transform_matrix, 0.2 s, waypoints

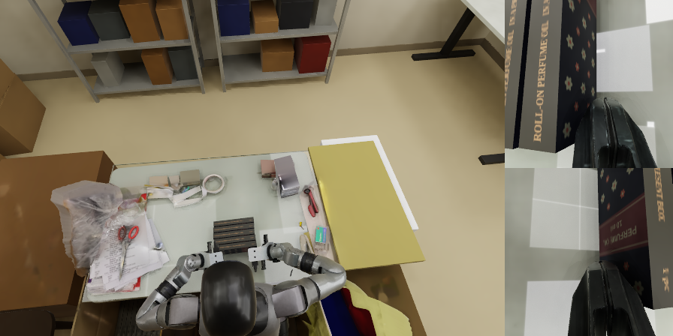R 219 -59 28, 26 60 -76, 94 2 33, 0. L 214 69 23, 26 -60 -75, -95 -1 -32, 0. Camera -89 -46 1124, 54 -4 -84, -9 -100 -2
right matrix: -0.213 0.943 0.257 0.219 0.798 0.016 0.602 -0.059 0.563 0.334 -0.756 0.028; gripper: 0.000
left matrix: -0.182 -0.947 0.264 0.214 -0.797 -0.015 -0.604 0.069 0.576 -0.320 -0.752 0.023; gripper: 0.000

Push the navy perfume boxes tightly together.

right matrix: -0.213 0.942 0.259 0.219 0.796 0.013 0.605 -0.058 0.567 0.335 -0.752 0.029
left matrix: -0.189 -0.942 0.277 0.217 -0.799 -0.017 -0.601 0.069 0.571 -0.335 -0.750 0.025
